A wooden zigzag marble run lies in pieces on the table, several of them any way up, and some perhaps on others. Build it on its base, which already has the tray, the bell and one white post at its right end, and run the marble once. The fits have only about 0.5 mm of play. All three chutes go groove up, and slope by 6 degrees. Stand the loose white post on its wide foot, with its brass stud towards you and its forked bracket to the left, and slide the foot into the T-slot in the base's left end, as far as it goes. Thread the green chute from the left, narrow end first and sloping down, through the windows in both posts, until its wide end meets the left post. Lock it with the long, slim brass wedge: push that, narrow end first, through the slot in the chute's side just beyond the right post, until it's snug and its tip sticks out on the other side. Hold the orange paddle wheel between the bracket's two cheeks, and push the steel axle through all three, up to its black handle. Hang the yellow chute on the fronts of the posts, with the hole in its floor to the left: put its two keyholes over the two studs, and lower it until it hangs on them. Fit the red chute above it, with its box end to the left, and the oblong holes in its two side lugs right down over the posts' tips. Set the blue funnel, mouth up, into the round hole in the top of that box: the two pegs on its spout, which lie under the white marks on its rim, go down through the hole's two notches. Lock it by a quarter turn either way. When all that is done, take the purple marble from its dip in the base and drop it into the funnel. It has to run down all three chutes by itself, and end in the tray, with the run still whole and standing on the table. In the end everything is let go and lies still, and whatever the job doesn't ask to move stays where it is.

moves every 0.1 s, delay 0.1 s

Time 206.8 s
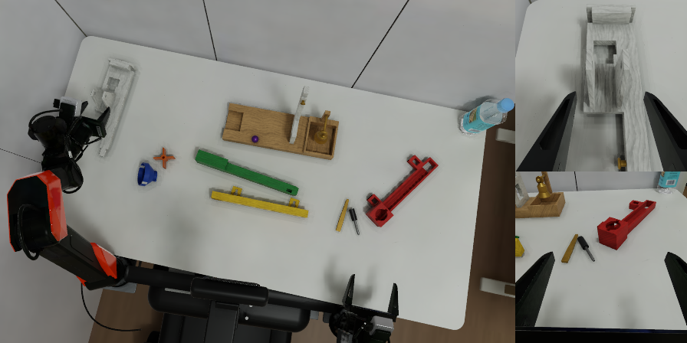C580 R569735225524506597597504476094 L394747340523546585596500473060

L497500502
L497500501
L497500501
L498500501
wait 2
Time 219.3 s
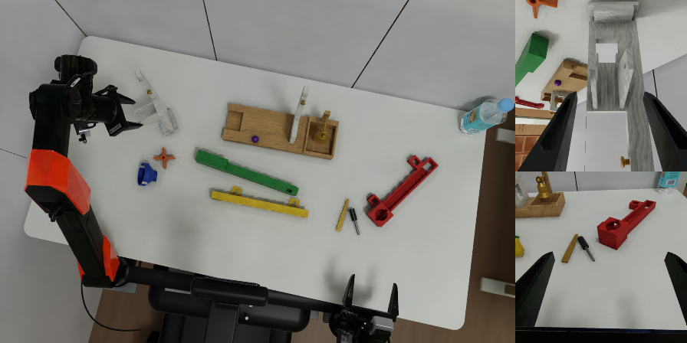C580 R569735225523507597597504477094 L428725326547587518466499594054

R493490523493492505500 L500498495508506509488
R492489529491490506500 L501495493512508510500
R492492533491492506500 L501494491512508510500
R483494536492488506500 L501492490511507510500
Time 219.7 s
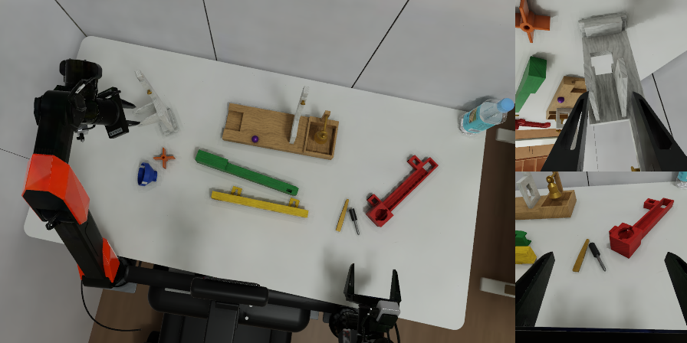C580 R565730236509516598599511489094 L426727326536590525477483596038

R489498529493493504500 L501492491509506508500
R484500529495492504500 L502494492509506507500
R486500531496494505500 L502496492509506508500
R482502533495492504500 L502497491509506508500
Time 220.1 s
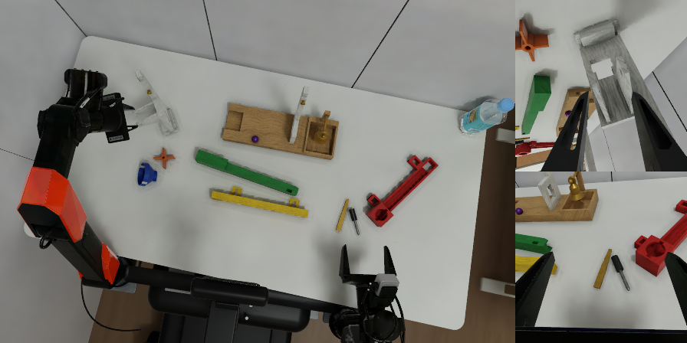C580 R560729248499522597599517497094 L426726324527591533487470594038

R483504533495495503500 L503496492509506508500
R480504533496495504500 L503496492508506509500
R479505532496495504500 L504497492508506509500
R480506532497496503500 L504498492508506509500
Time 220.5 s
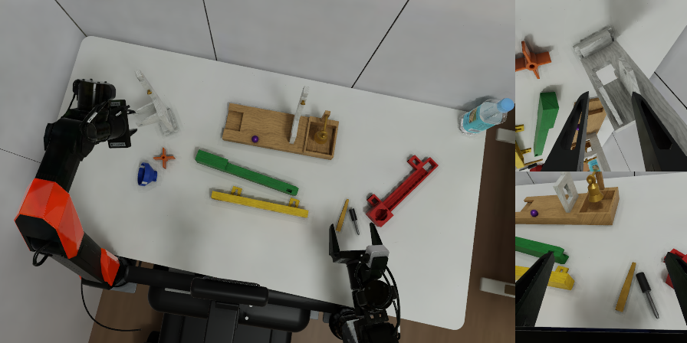C580 R554730260492527596597522502094 L426727322518590540499459591038

R479506533498497502500 L504498491508507509500
R478507532498497502500 L504498491508507508500
R478507532499497503500 L504497491508506508500
R478508532499497503500 L504497491508506509500
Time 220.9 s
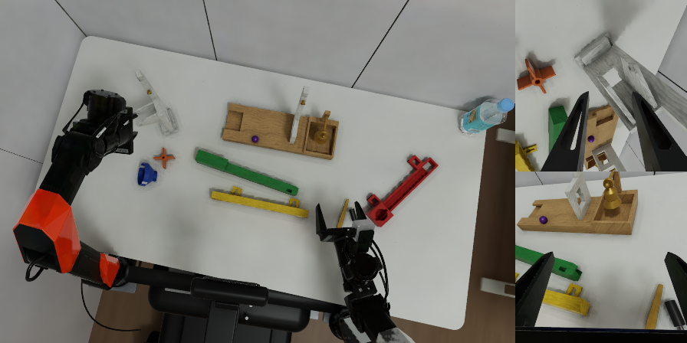C580 R546731273487527595596526506094 L426727320510587548512451586038

R478509531499497502500 L505497492508507509500
R479509531500498502500 L505497492507507509500
R479509531500498503500 L504497491507506509500
R478511531500498503500 L504498492507506509500
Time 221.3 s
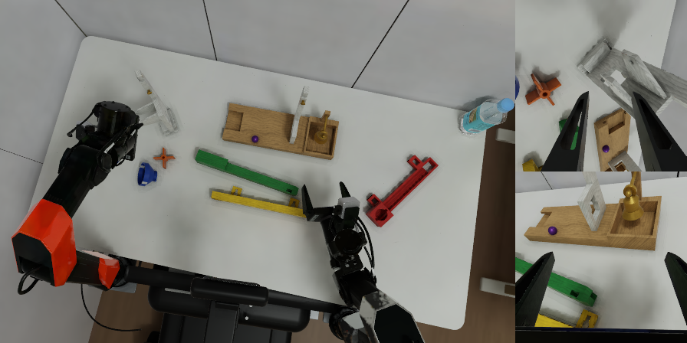C580 R538734285483527595595530509094 L427727318502583556526446580038

R478510531501497504500 L504498492507506509500
R478511531501497504500 L504498492507506510500
R479510530501497503500 L504498492507506509500
R479510530501497504500 L506500492508508511500
